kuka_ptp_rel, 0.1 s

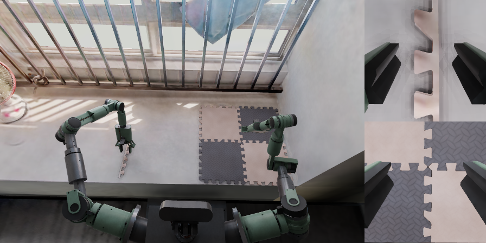R joints 146 -73 -75 -103 19 139 11, 530 -373 207, 37 4 -93, 0 -100 -5, 60. L joints -4 52 39 -61 47 -81 -16, 451 406 36, -45 4 -89, 8 100 0, 48. Camera -107 -1 1380, 51 3 -86, 4 -100 -1

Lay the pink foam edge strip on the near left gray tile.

R: GRIP(59.9)
L: PTP_REL {A1 0.08, A2 0.09, A3 0.02, A4 0.18, A5 -0.05, A6 -0.04, A7 0.08}
L: GRIP(50.3)
